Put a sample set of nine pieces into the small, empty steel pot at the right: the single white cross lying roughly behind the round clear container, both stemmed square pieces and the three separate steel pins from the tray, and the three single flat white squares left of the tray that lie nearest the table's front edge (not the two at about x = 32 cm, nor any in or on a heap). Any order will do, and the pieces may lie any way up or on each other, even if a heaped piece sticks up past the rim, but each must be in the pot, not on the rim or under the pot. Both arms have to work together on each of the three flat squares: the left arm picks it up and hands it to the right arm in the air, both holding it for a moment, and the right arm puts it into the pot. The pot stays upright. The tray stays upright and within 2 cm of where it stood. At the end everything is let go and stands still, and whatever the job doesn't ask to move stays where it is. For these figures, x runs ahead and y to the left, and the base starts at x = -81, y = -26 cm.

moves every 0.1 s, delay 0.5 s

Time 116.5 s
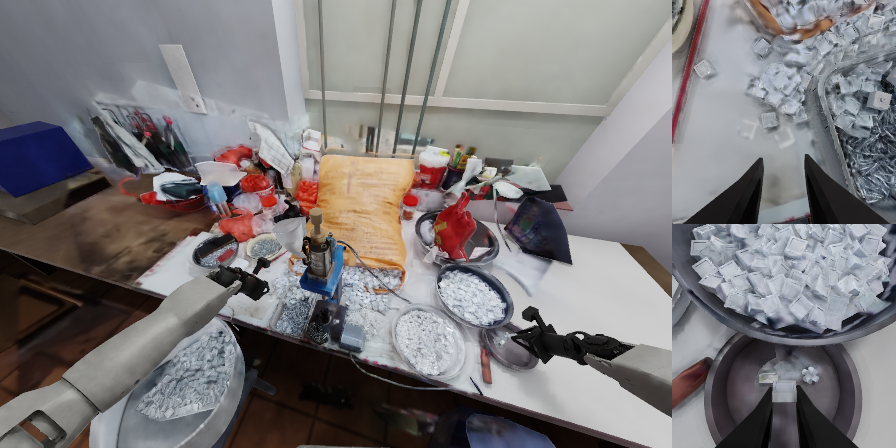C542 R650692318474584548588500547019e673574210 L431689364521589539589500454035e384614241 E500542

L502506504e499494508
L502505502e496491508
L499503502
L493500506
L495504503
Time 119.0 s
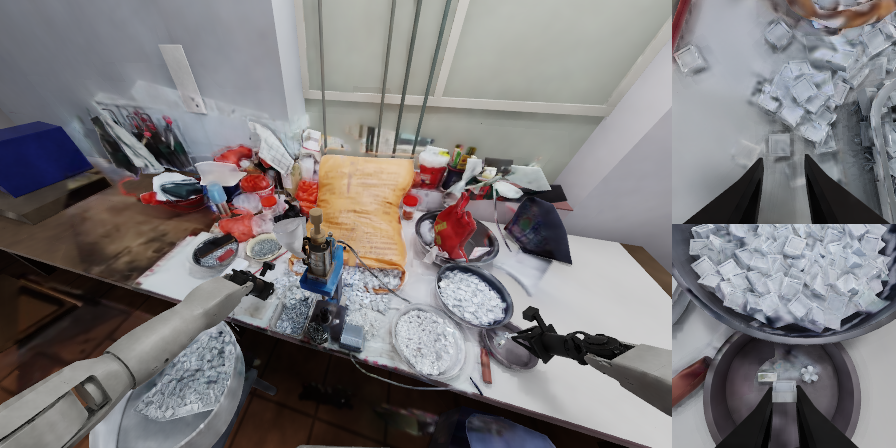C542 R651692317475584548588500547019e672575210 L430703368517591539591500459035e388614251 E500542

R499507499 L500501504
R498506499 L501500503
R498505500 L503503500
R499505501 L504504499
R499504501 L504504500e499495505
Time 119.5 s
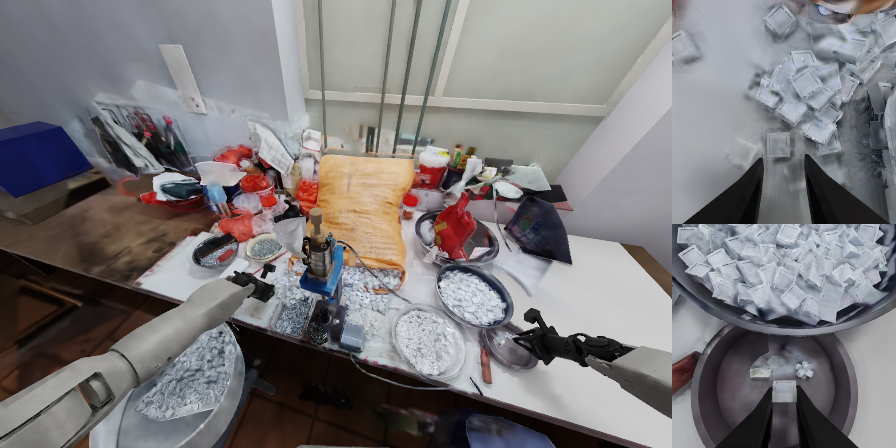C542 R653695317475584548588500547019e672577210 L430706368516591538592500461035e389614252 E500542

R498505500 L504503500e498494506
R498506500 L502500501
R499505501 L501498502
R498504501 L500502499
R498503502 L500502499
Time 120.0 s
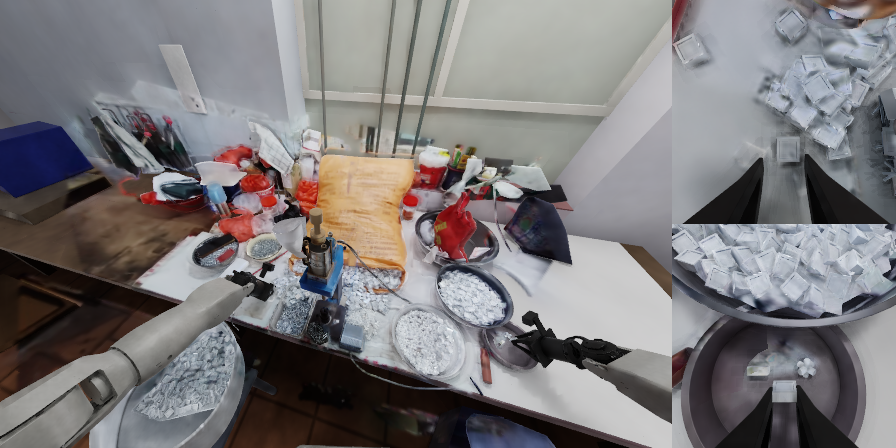C542 R653698316475584548588500547019e671579210 L429707369516591539592500462035e389614253 E500542

R499503502 L501502500
R498503502 L502502500
R498503502 L502503500e499494505
R498503502 L502502500e498494505
R500500500 L500500500
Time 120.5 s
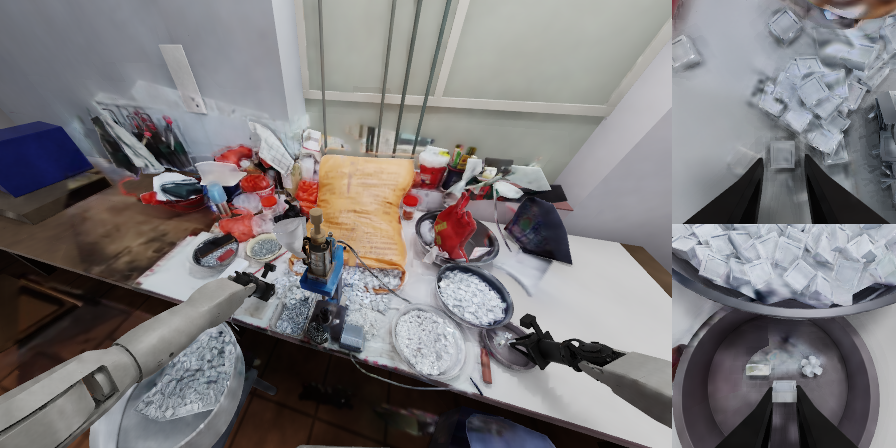C542 R652701316475584548588500547019e670582210 L430707369516591539592500461035e389613254 E500542

R500500500 L500500500
hold
hold
hold
hold
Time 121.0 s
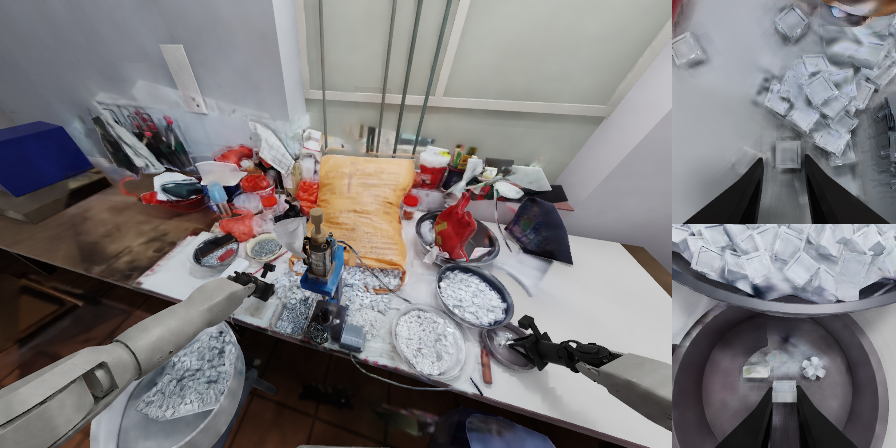C542 R652703316474584548588500547019e670584210 L429708370516591539592501462035e388611256 E500542

R499499500499500500519 L501500499500500500465
R500499501499500500519 L501500499500500500465
R500498501500500500517 L502500499500500500479
R500498501 L502500499500500500482
L502499500500500500482
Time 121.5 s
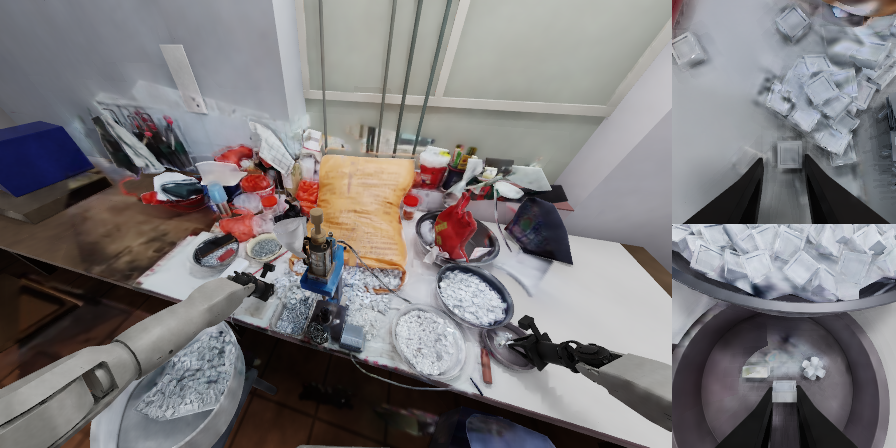C542 R652704316474584548588500547019e670584210 L429708370516591539592500462035e388611256 E500542

L501500500500500500482
L501499500
hold
hold
hold
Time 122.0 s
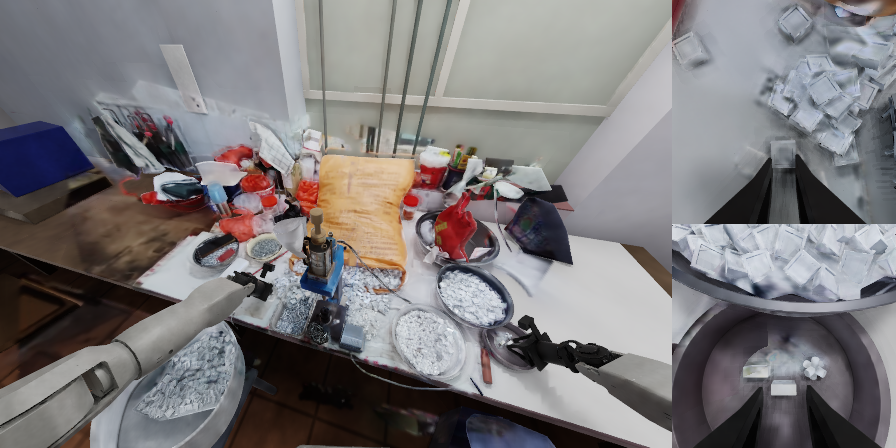C542 R652704316474584547588501547036e670582210 L429708370515591539592501462019e388611256 E500542

hold
R500490500
R500482500
R500470500 L500492500
R504464501 L500485500
R504468500 L500475500
R503475500 L495468501
R502488498 L490473503
R499496498 L490481503e489484501
R498500498 L494487502e491485503
R498500498 L496486503
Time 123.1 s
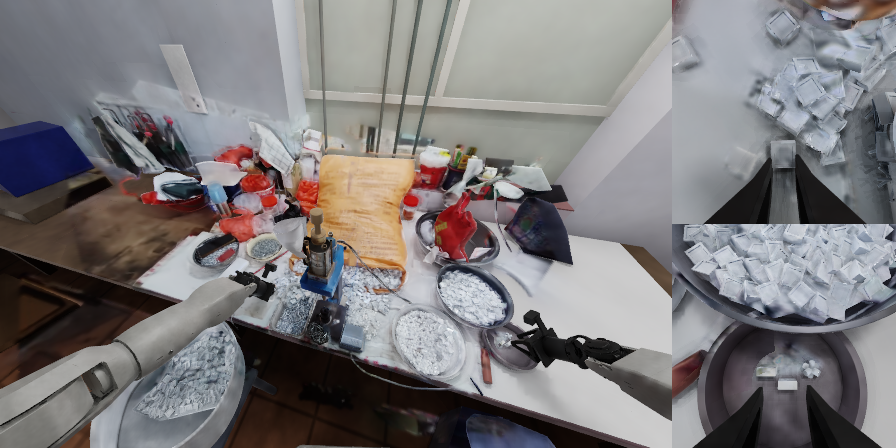C542 R652691316474584548588501547036e672575210 L432705369517591538592499461019e387610255 E500542

R498500499 L496487505
L495492503
L495494503
L495494502
L495494502
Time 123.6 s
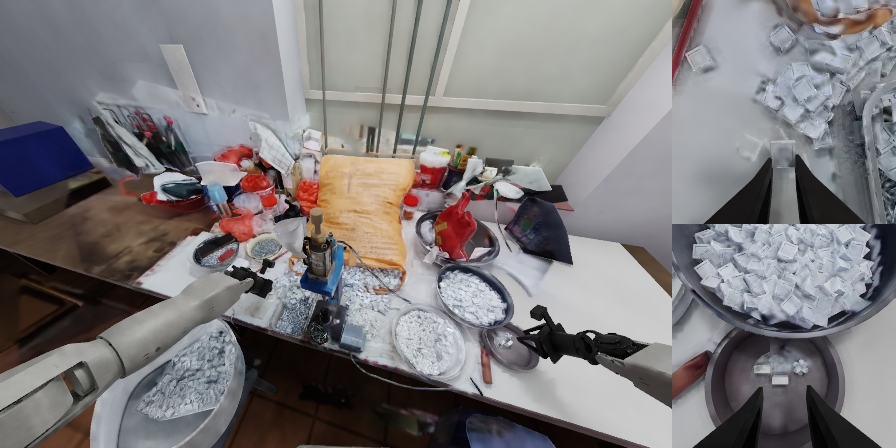C542 R653688317474584548588500547036e674569210 L431699368516591538592500461019e384606255 E500542

L496495502
L498496502
L500498501
hold
hold
R491497493501497501500 L503497493501504499490
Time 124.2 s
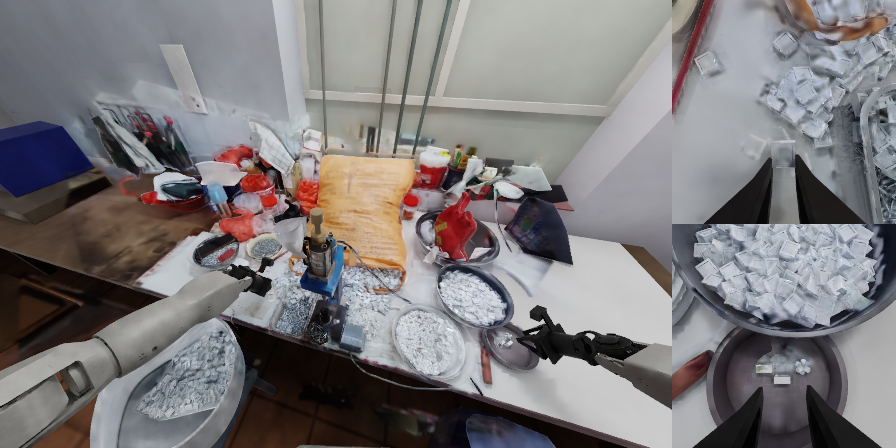C542 R652688316474584548588500547036e674569210 L430697369516591538592501461019e383605255 E500542

R481495487502494502500 L506494486502507497490
R471493481503491503500 L506491480503509497490
R471491480504490502500 L504492476503510497490
R472490482504490502500 L504494474503511497490
R470490484503489503500 L505493474503511497490
R467490486503488504500 L506491474503511497490
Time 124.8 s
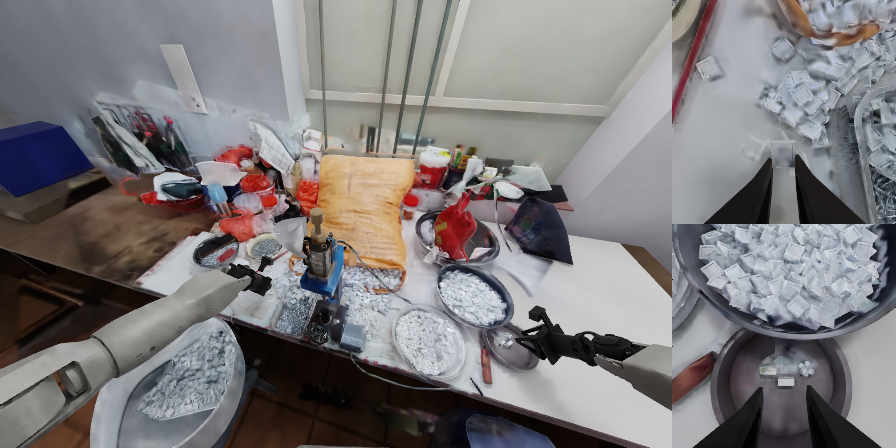C542 R648688315471583548587501550036e674568209 L432694368520590540590498457019e381603253 E500542

R466489487504488505500 L508490473503511497490
R465488490504488506500 L508490472503512497490
R465488492503487506500 L509491470503513496490
R470489495503488505500 L507492474503511496490
R469488499503488506500 L506492473503511497490
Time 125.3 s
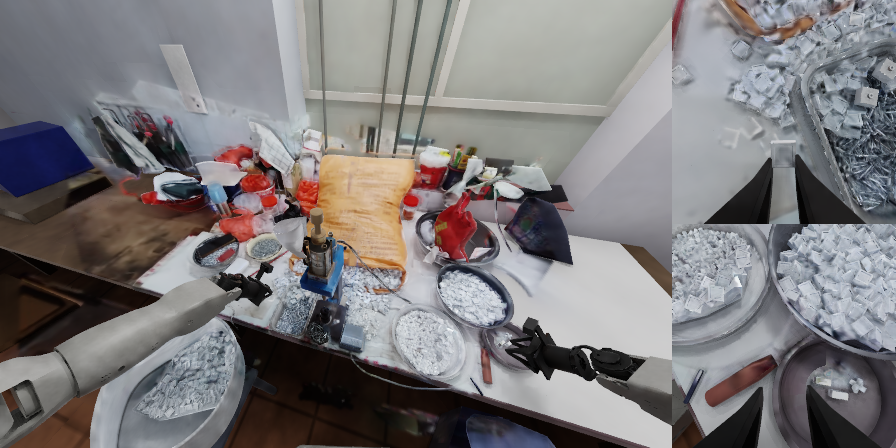C542 R632684307458578547576502564036e675563209 L436690357534585540581496441019e374597247 E500542

R465486501503487507500 L508491470504513496490
R470486505504489506500 L508491473503511496490
R470485505504489507500 L507492474503511497490
R468486503504487507500 L509491472503513497490
R471487504504489506500 L510491474503511496490
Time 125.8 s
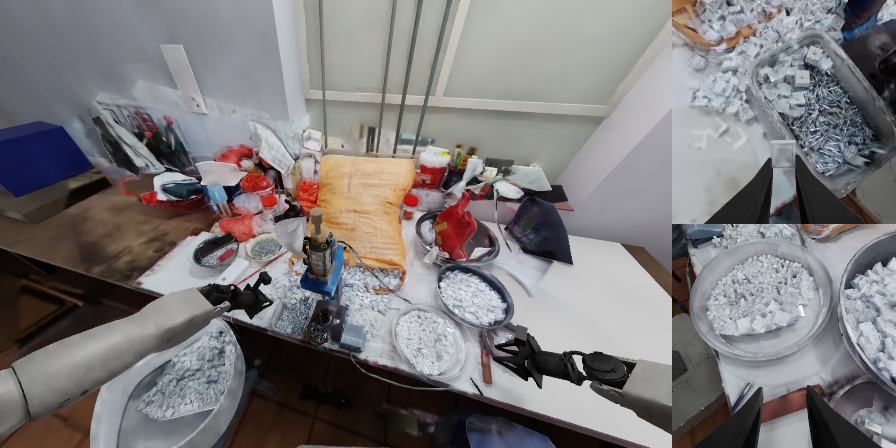C542 R617680301442571539561506579036e675564209 L441685345547580536566495425019e368590240 E500542

R470486505504489506500 L510492474503511496490
R467485503503487507500 L514492471503512496490
R471486505503489506500 L514493474503511496490
R471486506504490506500 L518493475503510496490
R470487503504488506500 L522493475503511496490
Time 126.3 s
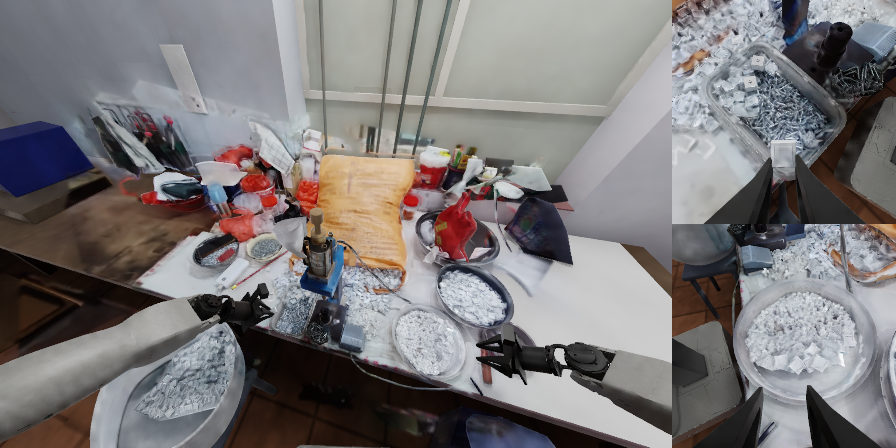C542 R601675302427562530543507590036e673571209 L446680332561574530549495413019e364585235 E500542

R471487503504488506500 L525492474502511495490
R467487505504489506500 L530494478502510495490
R466490504504489506500e486532506 L532496481502508495490
R463490504504489506500e484535507 L536496482502508495490
R476495503502494505500 L526498487501506496490
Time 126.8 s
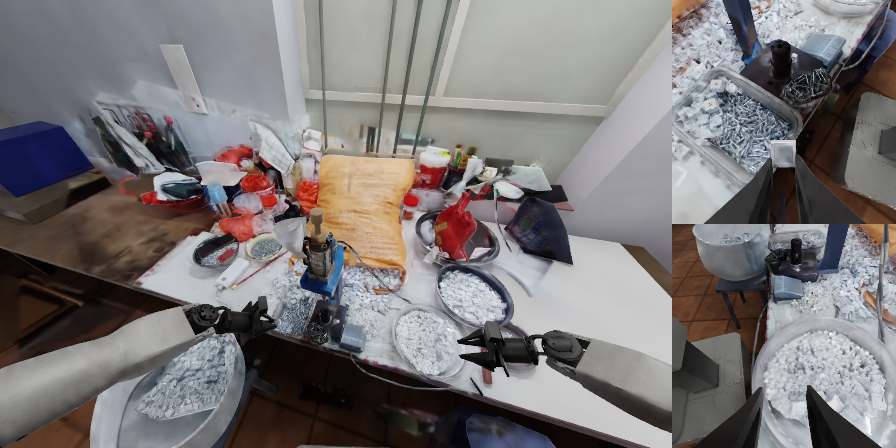C542 R586670301417553515523508597036e670581211 L454676321570568522531498405019e363582232 E500542

R476501498501495503500 L527499491501504497490e506515501
R472502499501494503500 L531500493501503497490e508518502
R464500500502492503500 L537502490500503497490
R472497504502495503500 L532502489499503497490
R475501502501497502500 L531500494500502497490
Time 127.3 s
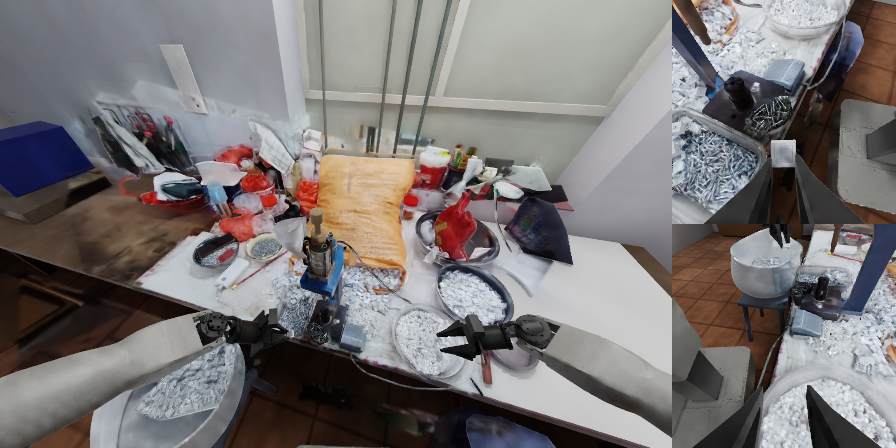C542 R570664303410543503505503600036e665594215 L468673312578561513518499402019e364585233 E500542

R474505500501498501500 L533501496500501497490
R469508500501497501500 L538502495500502497490
R477504500 L529502495500502497490
R485502502 L530501495500502497490
R491504502 L532501496500502498490
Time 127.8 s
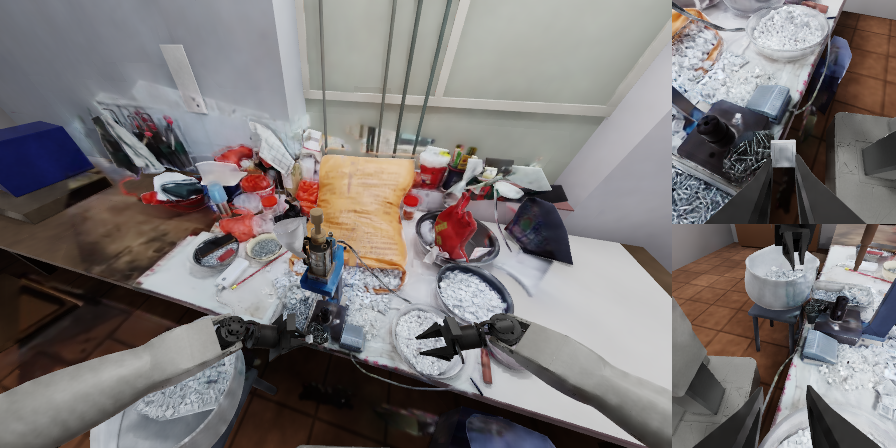C542 R557666302408540496497502600036e658605218 L482672310581557511514500401019e368592235 E500542

R489505503 L539501496501502497490
R491502503 L530500496500502497490e514520504
R495500501 L529500496500501497490e514520503
R501500502 L531503495500501498490
R503500502 L538504494500502497490
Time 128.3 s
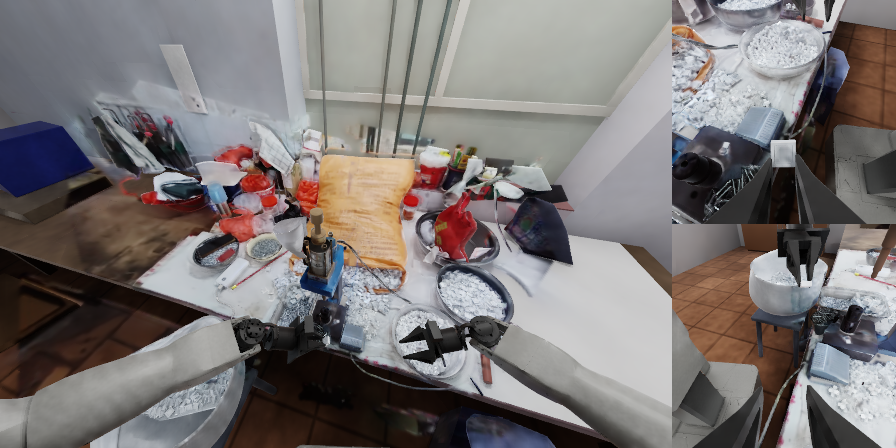C542 R547670301408539494494502600036e654612220 L495673308583554510512500401019e373600238 E500542

R503499502 L530500495500502497490
R502499502 L529499497500501497490
R501499502 L530502498500501498490
L537503497500502498490
L530500495500502498490
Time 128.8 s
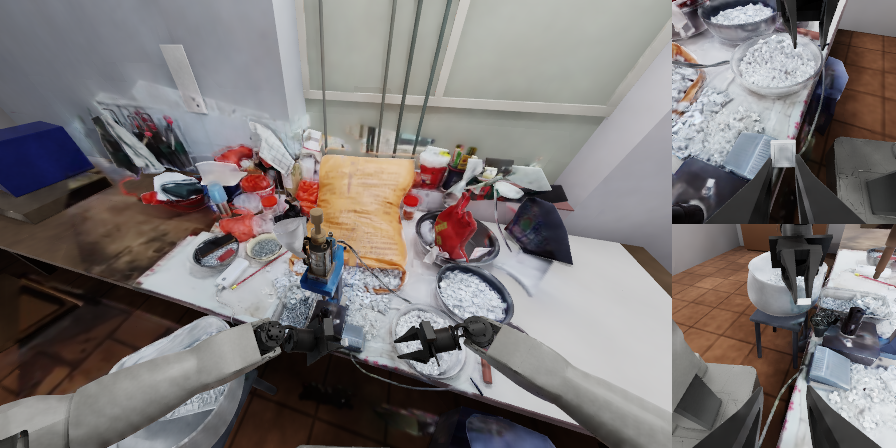C542 R544670301408538494494502600036e652614220 L510673307586550509510500400019e379608241 E500542

L526498497501501497490e517516502
L522500499e516515501
L523502498500501498490
L523502494
L518502495
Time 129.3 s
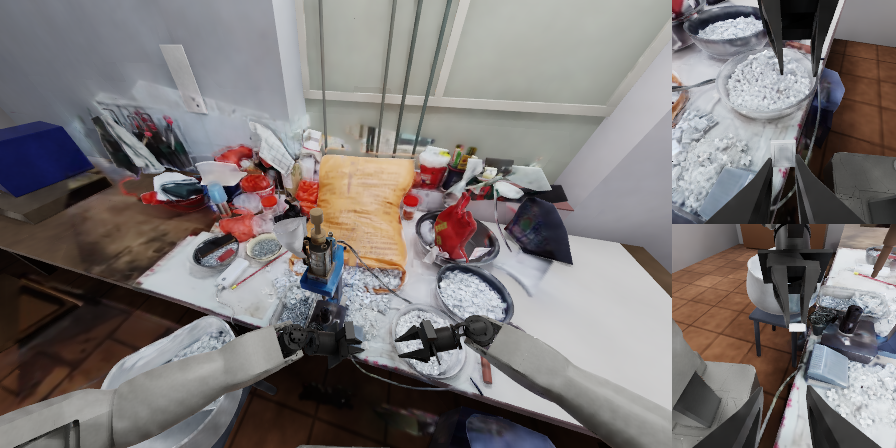C542 R544670302408539494494501600036e652614220 L525674304589546506508499400019e387617245 E500542

L509501498
L507501499
L508502499500501499490
L510501499
L510501498
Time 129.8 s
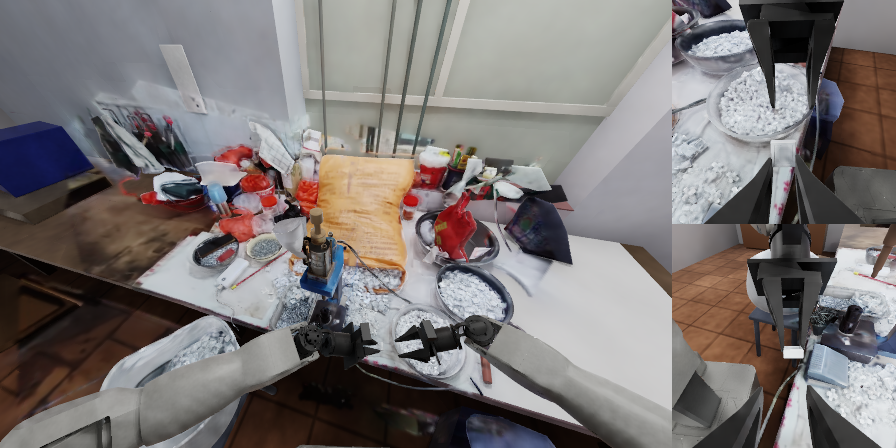C542 R544670302408539494494501600036e652614221 L534673304590543506507500400019e394622246 E500542

L510500498
L509501498
L506501499
L503501499
hold
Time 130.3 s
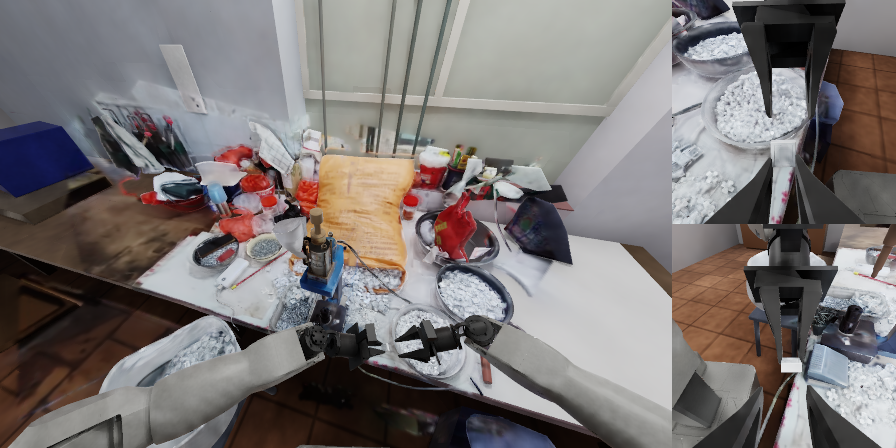C542 R544670302408539494494501600036e652614221 L537674304590543505506499400019e396624247 E500542

hold
hold
hold
hold
hold
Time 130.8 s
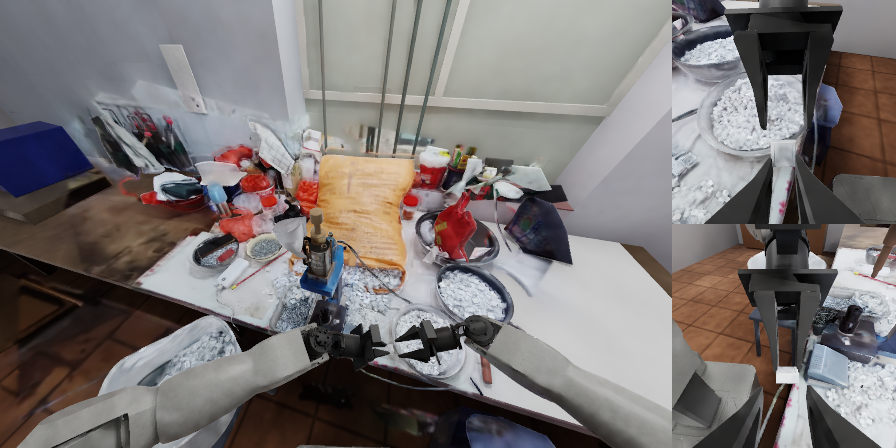C542 R544670302408539494494501600036e652614221 L539674303591542505506500400019e398625247 E500542

hold
R497501500
R494502501
R493503501
R493501500
R494501499
R494502499
R493503499
R494501499
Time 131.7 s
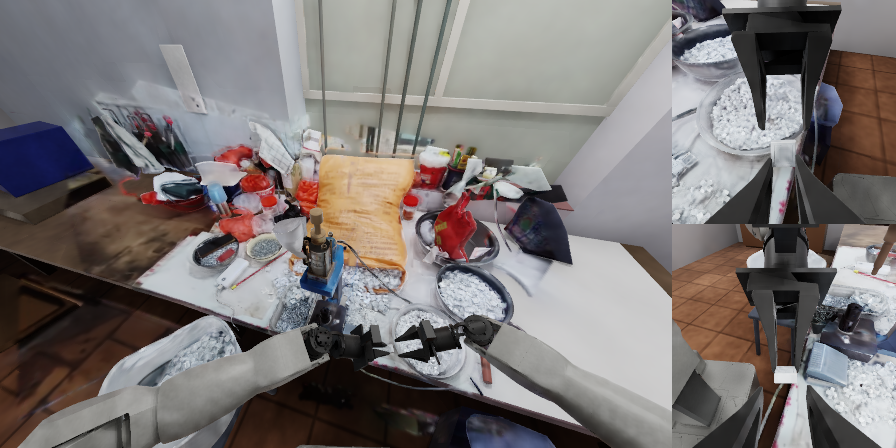C542 R544671302408539494494501600036e652614221 L539674303590542505506500400019e398625247 E500542

R496500500
hold
hold
hold
hold
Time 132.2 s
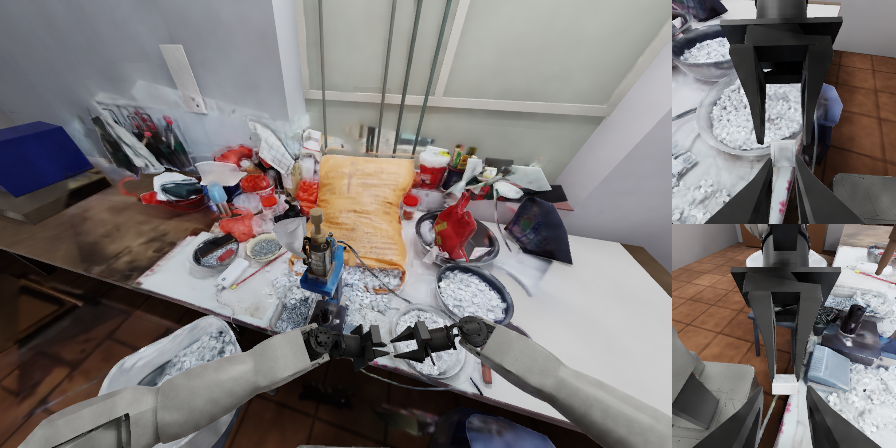C542 R541672302408539494494501600036e650616221 L539674303590542505506500400019e398625247 E500542

R499499499500500500465
R498498498500500500465
R498498499500500500479
R499499499500500500483
R499499499500500500483
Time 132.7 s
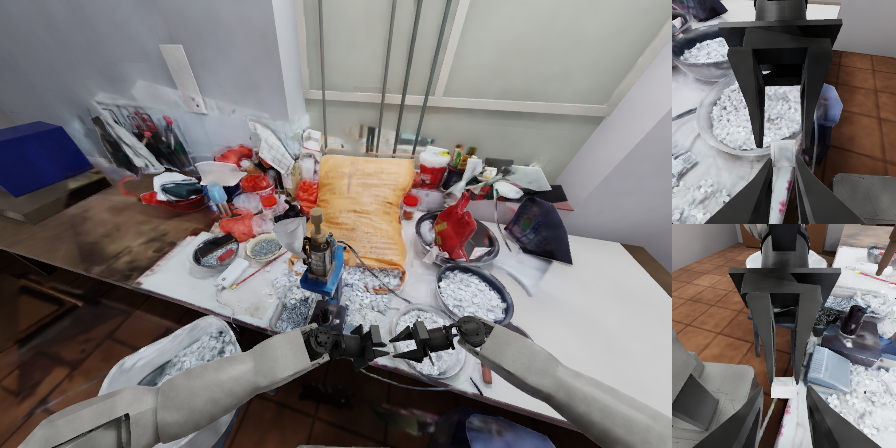C542 R541672302408539494494501600036e650616221 L539674303590542505506500400019e398625247 E500542

R499498499500500500483
hold
hold
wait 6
L500499500500500499514
L500499500500500499512
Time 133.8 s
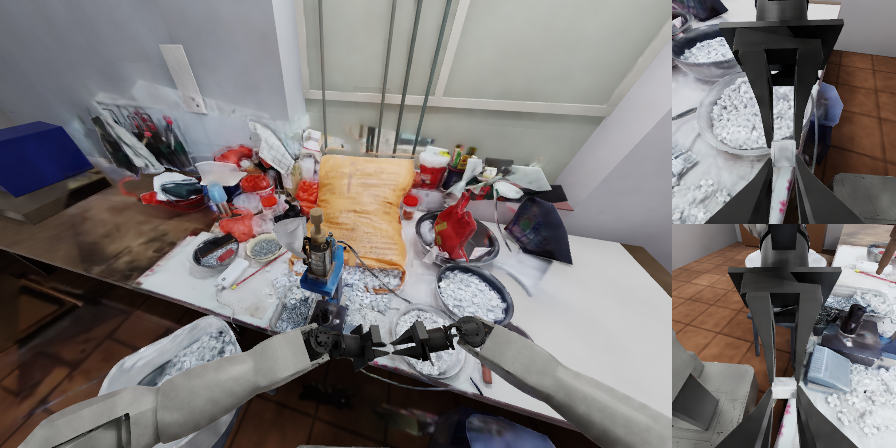C542 R541673302408540494494501600019e650616221 L539674304590543505506500400019e398625247 E500542

L500499500500500500511
hold
R501501501
hold
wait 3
R510495501 L490494499
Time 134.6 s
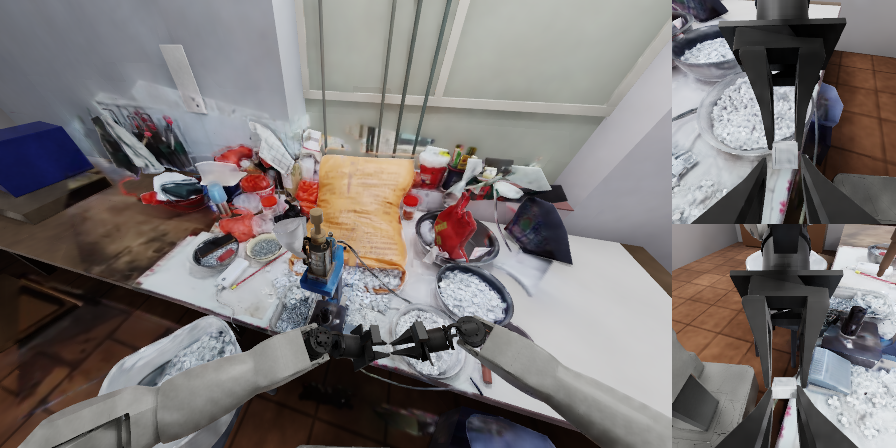C542 R540672302408540494494501600019e651615221 L539674304590542505506500400029e396624246 E500542

R520491502 L479489499
R531490502500502499490 L468489498499495501500
R540491504500504497490 L461491502499490502500
R536494500499504497490 L465495498499491503500
R534500498498506496490 L473499495498490504500
R536504499498510495490 L478500497498487503500
R535506497497510494490 L482500497498488502500
R538508496497510493490 L482502496497488503500
R539507499497511493490 L480503499497487504500
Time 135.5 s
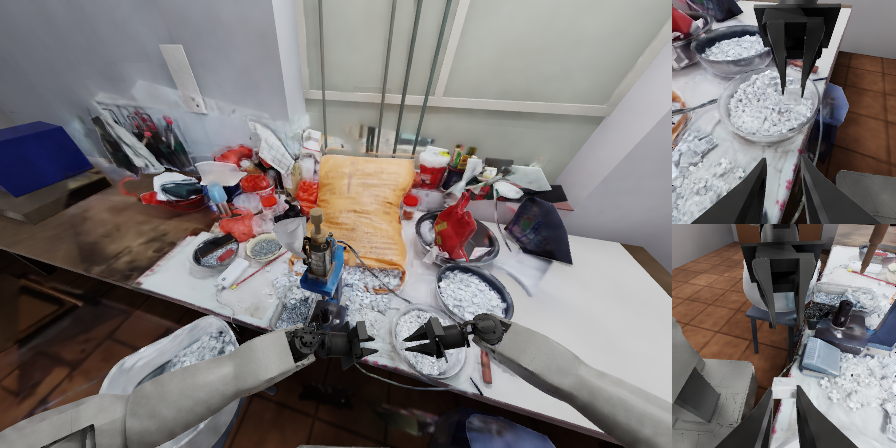C542 R553669303409541497498502600019e656608219 L527670305589543513515500401029e389619242 E500542

R536505498497510494490 L483501498498488503500
R536507497497510494490 L483502497498488503500e495498480
R536507498497511494490e511474488 L483502497497487503500e496499480
R534507497497511494490 L484503495497488503500
R535508496497511494490 L484504494497489503500
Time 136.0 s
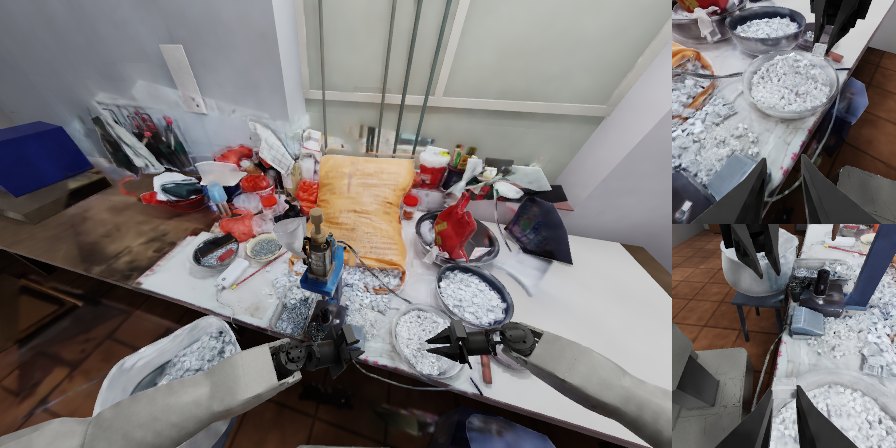C542 R570671304413549512516504599019e664596213 L518671305581549531537498407029e383616234 E500542

R536508495496511493490 L483502498498487503500
R535507496496510494490 L483501499498488503500
R536506497497510494490 L485501497498488502500
R538506500498511493490 L483502497498487503500
R535507499497510493490 L484503497498488503500
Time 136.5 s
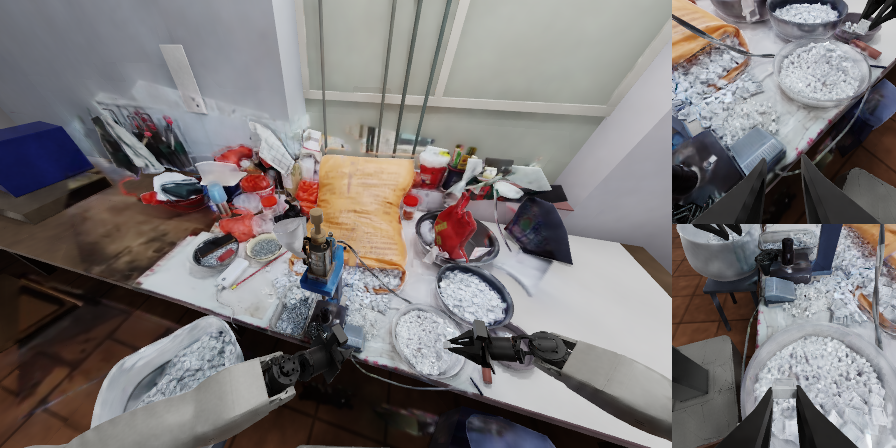C542 R587675304422557526535505593019e669584209 L510672305570554547556498417029e380615226 E500542

R537507498497510494490 L485502496497488503500
R538507499497511494490 L484501498497487503500
R536507498497510494490 L486500498498488502500
R536508500497511493490 L486501497498488502500
R537509502496512493490 L486502497498487502500
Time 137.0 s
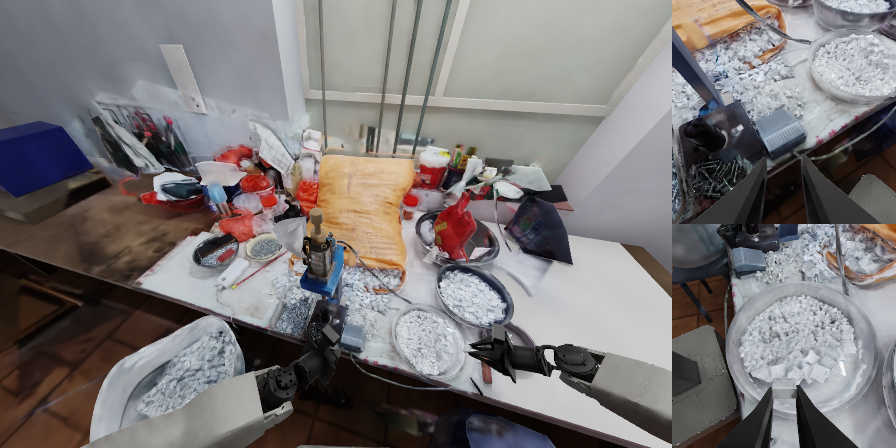C542 R603678303434566536552505585019e673573208 L501673306555558560574500433029e380615221 E500542

R534509502496510494490 L487501497498489502500
R534510505496510495490 L487501497498489502500e508509483
R535511508496512495490 L484500498498487502500e510511480
R532510509497511495490 L486502496497487502500
R529510512497511496490 L486504493496488502500
